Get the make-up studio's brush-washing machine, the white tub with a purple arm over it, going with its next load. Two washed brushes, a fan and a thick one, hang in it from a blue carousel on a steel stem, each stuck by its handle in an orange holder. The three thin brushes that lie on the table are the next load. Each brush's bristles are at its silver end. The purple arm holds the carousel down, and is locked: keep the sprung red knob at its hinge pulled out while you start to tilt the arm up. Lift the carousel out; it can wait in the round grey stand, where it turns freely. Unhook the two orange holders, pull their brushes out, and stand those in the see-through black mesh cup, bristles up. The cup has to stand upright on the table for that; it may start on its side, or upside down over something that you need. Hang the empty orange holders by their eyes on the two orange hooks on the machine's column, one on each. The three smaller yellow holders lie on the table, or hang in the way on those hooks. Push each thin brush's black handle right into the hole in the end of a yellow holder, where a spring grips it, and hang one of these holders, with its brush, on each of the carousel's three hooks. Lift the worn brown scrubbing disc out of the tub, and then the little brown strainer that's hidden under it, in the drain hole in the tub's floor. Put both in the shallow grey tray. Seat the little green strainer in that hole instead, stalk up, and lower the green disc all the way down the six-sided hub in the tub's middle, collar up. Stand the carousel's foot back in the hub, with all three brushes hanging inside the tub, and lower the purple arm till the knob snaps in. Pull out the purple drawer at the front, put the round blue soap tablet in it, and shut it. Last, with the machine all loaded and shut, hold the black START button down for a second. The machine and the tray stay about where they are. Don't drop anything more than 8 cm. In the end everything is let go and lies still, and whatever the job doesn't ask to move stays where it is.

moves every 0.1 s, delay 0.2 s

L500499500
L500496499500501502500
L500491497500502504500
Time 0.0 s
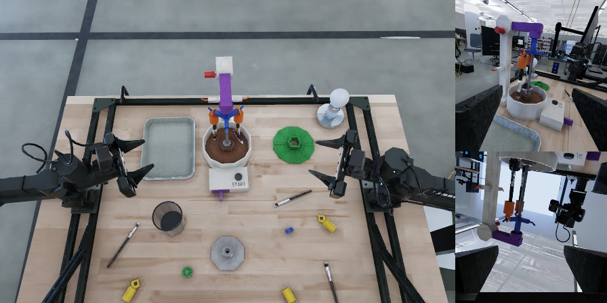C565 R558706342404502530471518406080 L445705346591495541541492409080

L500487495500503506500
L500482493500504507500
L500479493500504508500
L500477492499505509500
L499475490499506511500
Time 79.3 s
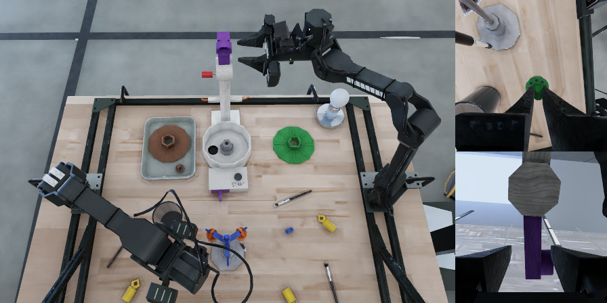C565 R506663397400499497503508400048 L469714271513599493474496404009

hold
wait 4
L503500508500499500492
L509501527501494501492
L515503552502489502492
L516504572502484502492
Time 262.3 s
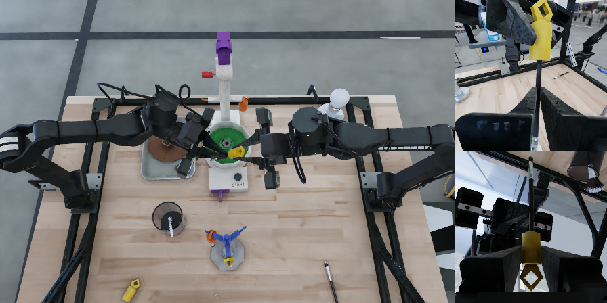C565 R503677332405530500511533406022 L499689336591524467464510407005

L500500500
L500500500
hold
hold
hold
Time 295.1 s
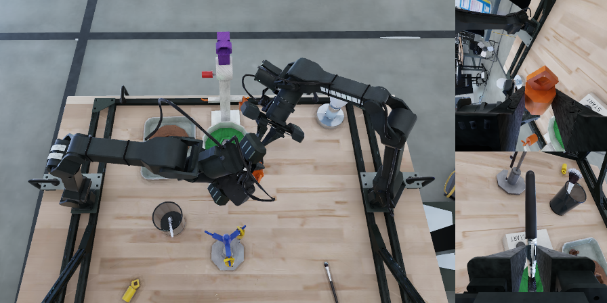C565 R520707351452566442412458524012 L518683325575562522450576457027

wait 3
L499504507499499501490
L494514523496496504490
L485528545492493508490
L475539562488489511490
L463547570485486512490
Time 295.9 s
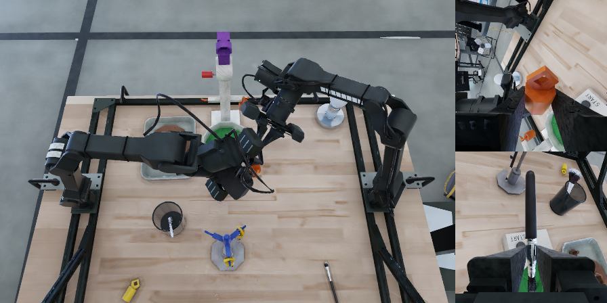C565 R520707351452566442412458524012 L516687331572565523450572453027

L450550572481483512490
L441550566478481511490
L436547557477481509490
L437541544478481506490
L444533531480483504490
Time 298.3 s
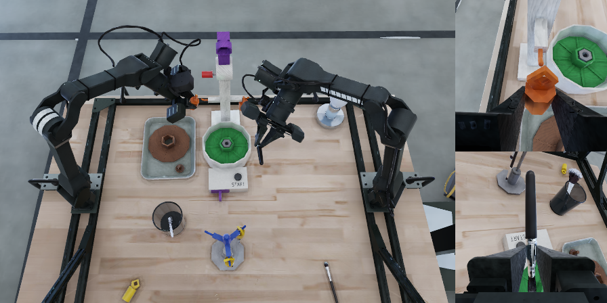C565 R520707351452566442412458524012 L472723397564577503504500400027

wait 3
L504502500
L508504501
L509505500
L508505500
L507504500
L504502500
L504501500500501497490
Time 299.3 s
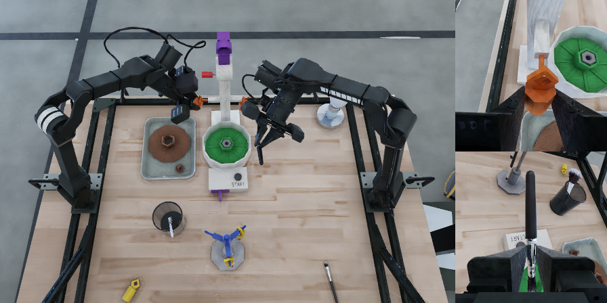C565 R520707351452566442412458524012 L476725397564577503504500400027

L505503500500501494490
L506503500500500493490
L506503499500500494490
L505502500500500495490
L503502500500500496490
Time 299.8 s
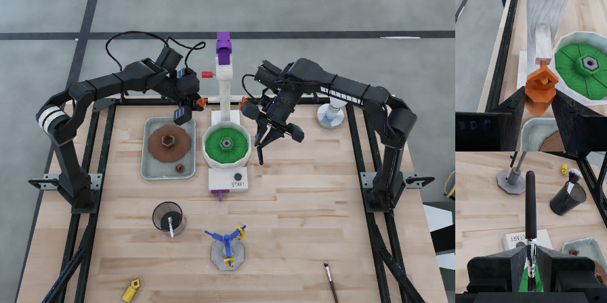C565 R520707351452566442412458524012 L478726398569572503504501400027

L504501499500500494490
L504501500500500492490
L505501499500501491490
L505502500500500492490
L503501500500500495490
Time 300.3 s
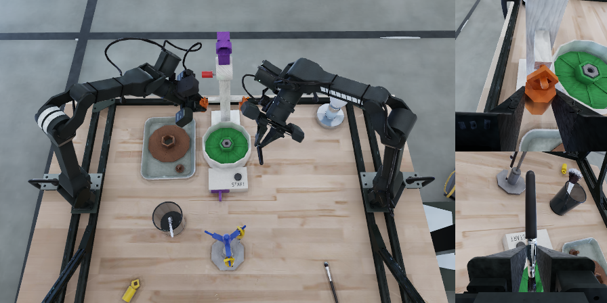C565 R520707351452566442412458524012 L480727398577564503504501400027

L503501499500500494490
L504502499500500492490
L505502499500500490490
L503502500499500494490
hold
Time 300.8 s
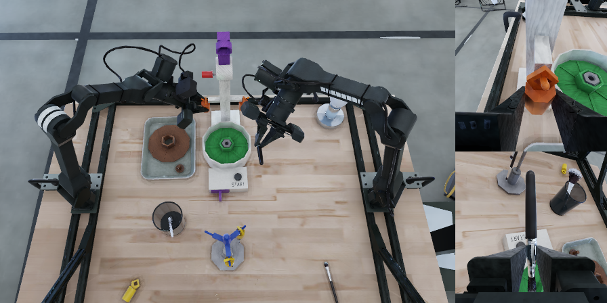C565 R520707351452566442412458524012 L483727398584554504504501400027

hold
hold
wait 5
L500500500500500500517
L500500500500500500517
L500500500500500500515
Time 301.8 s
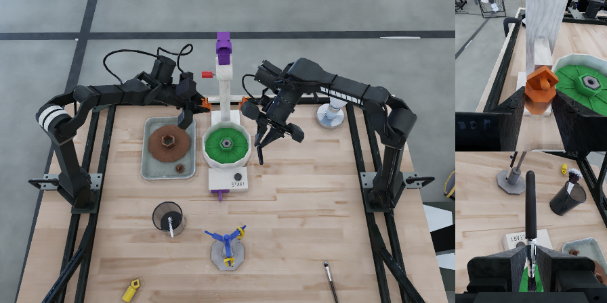C565 R520707351452566442412458524012 L483727397586550503504500400028

hold
hold
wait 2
L495497499
L490494499
L489493500
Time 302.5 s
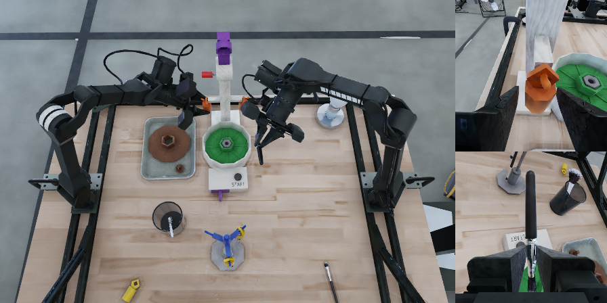C565 R520707351452566442412458524012 L483728397586551503504500400043

L494496500
L490489500
L484481499
L484478500
L489480500
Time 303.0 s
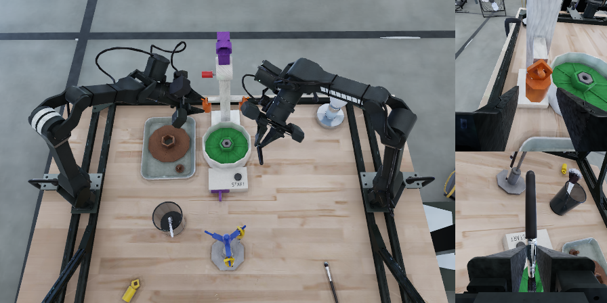C565 R520707351452566442412458524012 L478724397586551503504500400043

L495488500
L499495500
hold
hold
hold
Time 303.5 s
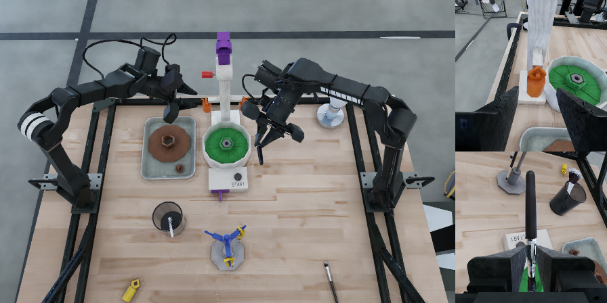C565 R520707351452566442412458524012 L474718397586551503504500400043

hold
R497501499503499502490
R489506498509494505490
R477510497518488510490
R465513495526482515490
R454514491532477519490
R444511487537475522490
R436507482540473525490
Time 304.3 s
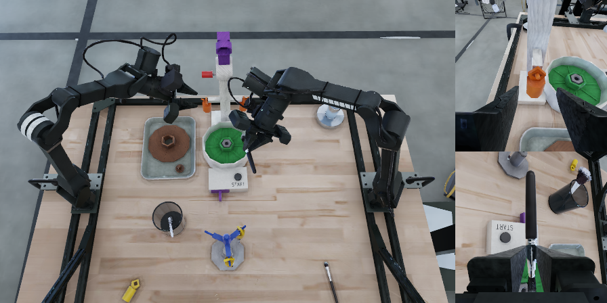C565 R510711349452573452419442494012 L474718397586551503504500400043

R432501475541473527490
R431494466541475528490
R434487458540477529490
R439482453537480528490
R448478452534484526490
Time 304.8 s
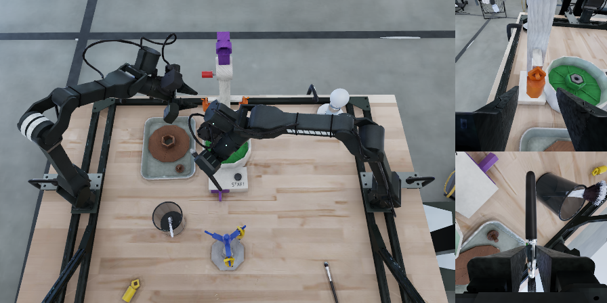C565 R478714336435572477467446423012 L474718397586550503504500400043

R458477454529488523490
R469479458523491519490
R479482468516494515490
R489489481509497509490
R496495492504499504490
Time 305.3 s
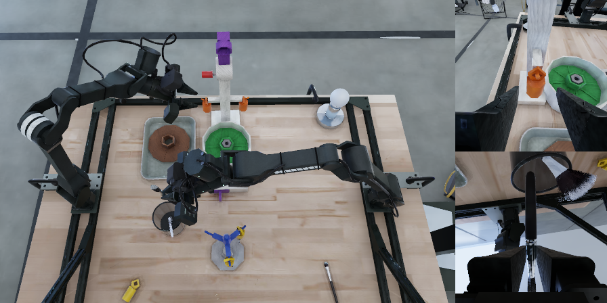C565 R456705313414550489505487401012 L474718397586550503504500400043

R499499499
hold
hold
hold
hold
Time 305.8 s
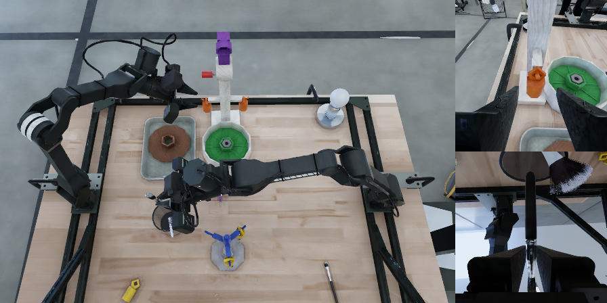C565 R454704310412546490508493401012 L474718397586550503504500400043

L489502498499497503500
L468506493497492507500
L463508490496490509500
L479505494497494505500
L495501499
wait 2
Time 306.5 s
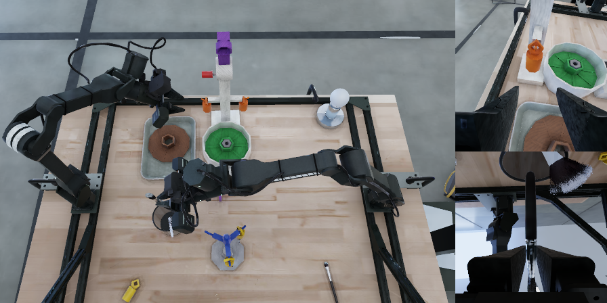C565 R454704310412546490508493401012 L464719394581558510514497401043

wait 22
L502497493500501501500
L506494475500505503500
L512487451500509504500
L511484429499513506500
L503482412500517508500
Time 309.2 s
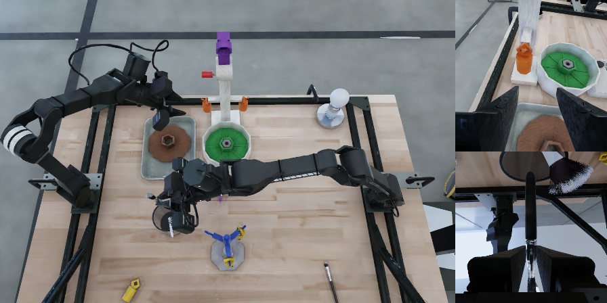C565 R454704310412546490508493401012 L465717388580560506509497400043

L491482403501519510500
L477485401502520510500
L463489406503520510500
L453493419504520509500
L448496434505519508500
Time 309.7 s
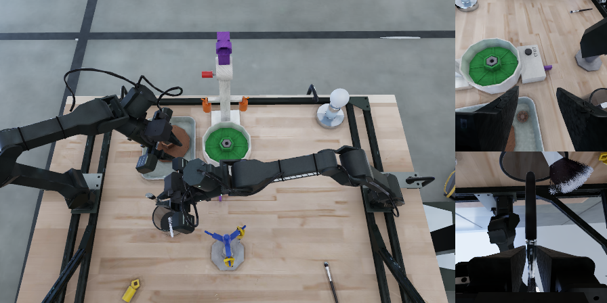C565 R454704310412546490508493401012 L462709343568571483478498402043

L450499452505516507500
L460501469504512505500
L475501484502507502500
L490500494
L498500499
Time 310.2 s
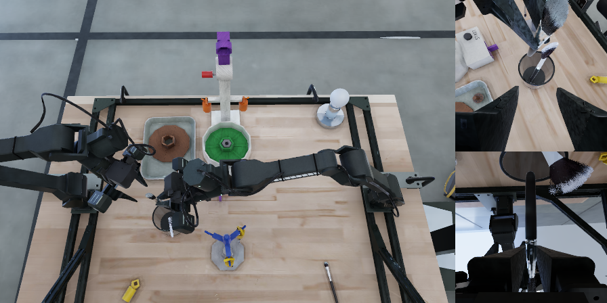C565 R454704310412546490508493401012 L440707316553580471453500412043

hold
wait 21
R498513502
R497525502
R497535502
R499534501
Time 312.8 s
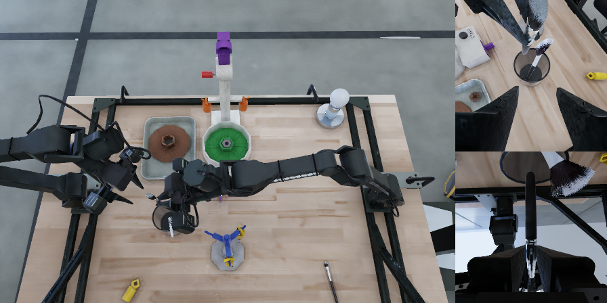C565 R453706310412546490508493401012 L439707315553580471452500413043

R499529500
R499524500
R500514500
R500510500
R500511500
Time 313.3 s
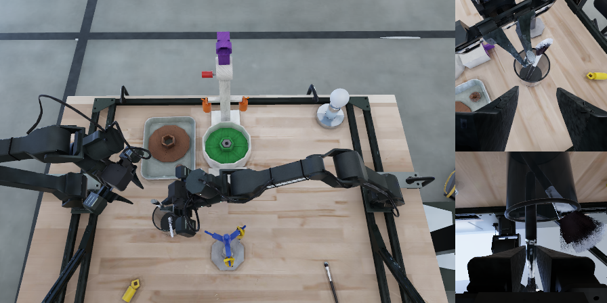C565 R453721311412546490507493401012 L439707315553580471452500413043

R499511500
R500510500
R500506500
R500506500
R499505500
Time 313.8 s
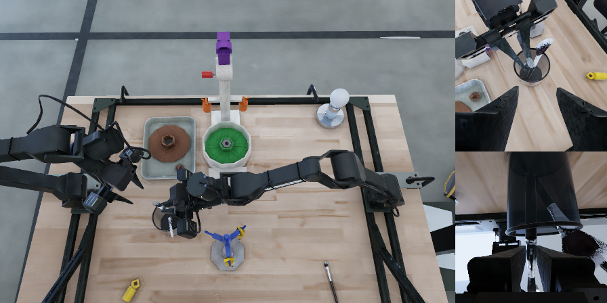C565 R453726311412546490507493401012 L439707315553580471452500413043

R499504500
R500505500
R500504500
R500503500
hold
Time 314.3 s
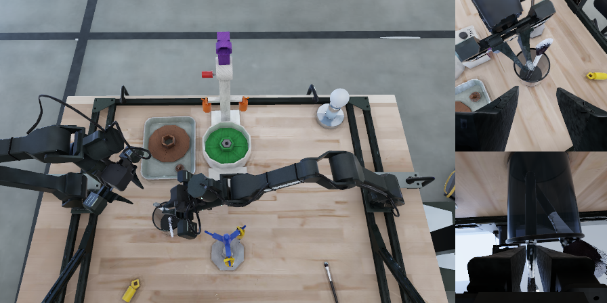C565 R453728311412546490507493401012 L439707315553580471452500413043

hold
hold
R500500500500501500514
R500499500500501500513
R500500500500500500511
hold
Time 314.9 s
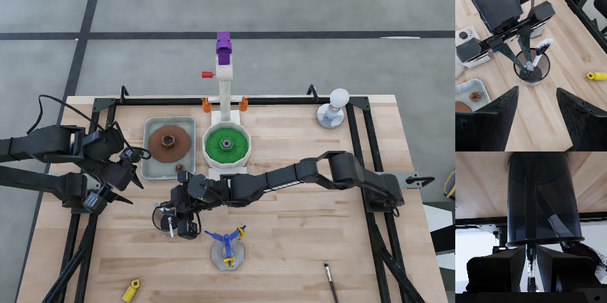C565 R453729311412546490507493401018 L439707315553580471452500413043

hold
hold
hold
R508493501
R517486502
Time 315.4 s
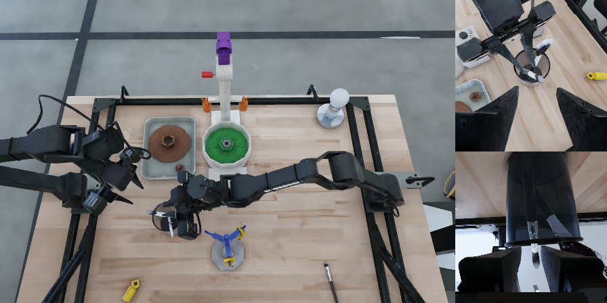C565 R453729310412546490507493401024 L439707315553580471452500413043

R517472502
R513460501
R508460501
R505466500
R502483500
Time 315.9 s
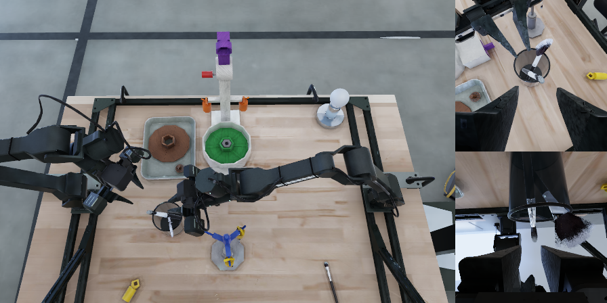C565 R459717311412546490507493401024 L439707315553580471452500413043

R500495500
hold
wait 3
L500499499500499501500
L500501497498499502500
L501502494496497503500
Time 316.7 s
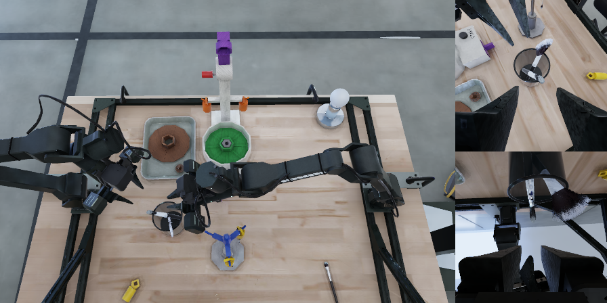C565 R460711311412546490507493401024 L439707315553580471451500413043

L502504491494496505500
L502505488492495507500
L502507486490493509500
L502508483489492511500
L502508481489491513500
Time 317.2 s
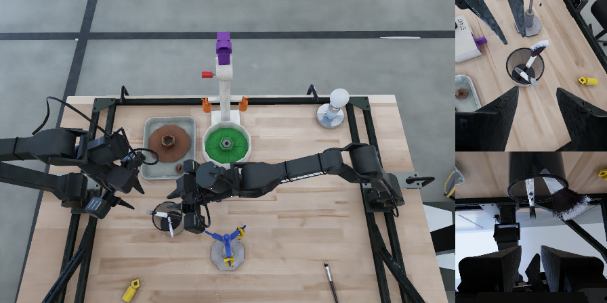C565 R460710311412546490507493401024 L439709311548581467458488410043

L501509479489490514500
L500510477489490515500
L498511476489489516500
L497511476490489517500
L496512475491488518500
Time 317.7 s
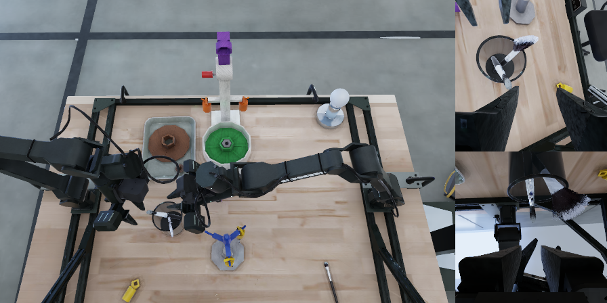C565 R460710311412546490507493401024 L440713301536584458479464409043

L495512475492488519500
L493512475493488519500
L492512476494488518500
L491511477495488518500
L490512478497489517500
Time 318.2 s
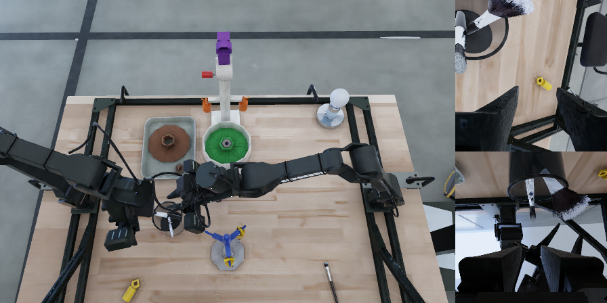C565 R460710311412546490507493401024 L437719288518586452512450414043

L489511480498490516500
L489510482499491515500
L491509485499491514500
L492508487500493511500
L493506489500494509500
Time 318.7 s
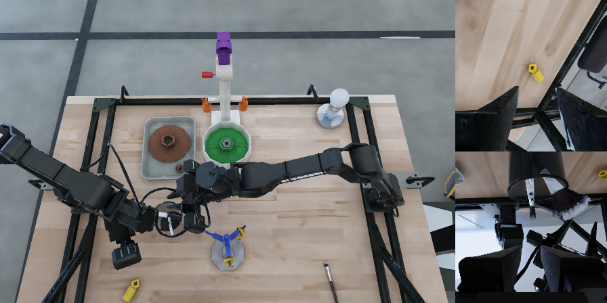C565 R460710311412546490507493401024 L432724278504587450540453421043

L494505492500496507500
L496503496500497504500
L499501499
hold
hold
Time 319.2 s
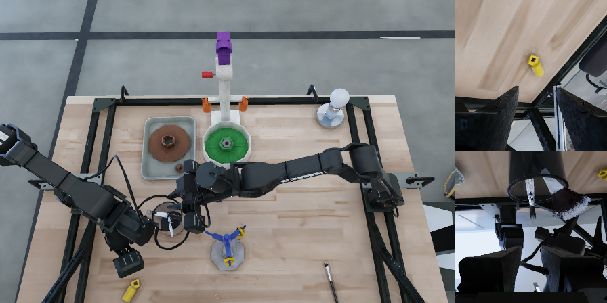C565 R460710311412546490507493401024 L429727274497587450552459425043

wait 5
L500501498500499501500
L501504494501497504500
L501509488501493509500
L501513483502490512500
L500516480503487515500
L500519478504485516500
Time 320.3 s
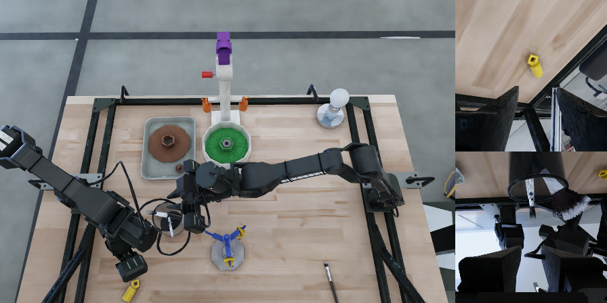C565 R460710311412546490507493401024 L430729271494587451560464428043

L498521476504485517500
L497523477505485516500
L495522479505486515500
L495520482505488513500
L495516486504491510500
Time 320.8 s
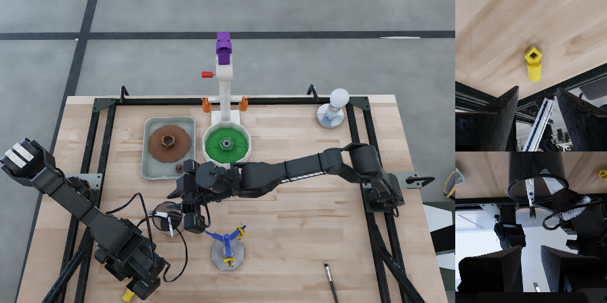C565 R460710311412546490507493401024 L429739260482587455582488445043

L497509491502494506500
L499504497501497502500
hold
hold
hold
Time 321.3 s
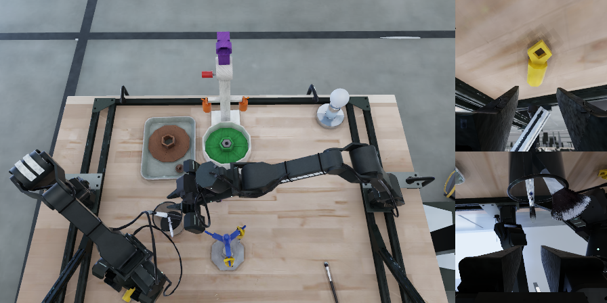C565 R460710311412546490507493401024 L428745255478587456589500455043

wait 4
L500503500500501500500
L499506500
L499507501500502501500
L499507501
L499506501
L499505500
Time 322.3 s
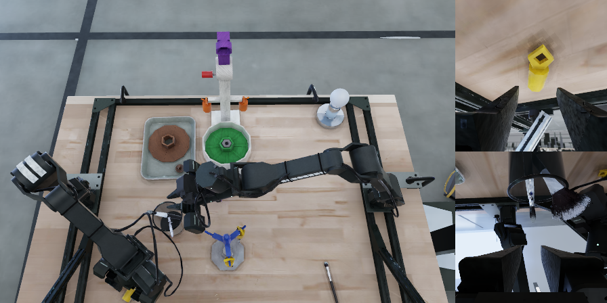C565 R460710311412546490507493401024 L428747255476587457588501453043

L500503500
L500504500500501500500
L500505501
L500506501
L500505500
